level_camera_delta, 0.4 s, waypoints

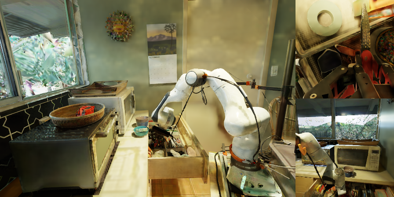R 35 658 1087, -37 93 -7, -88 -32 36, 24. Camera 740, -1 22 97, 100 4 0

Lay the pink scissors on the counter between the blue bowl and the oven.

R527338455500499500476
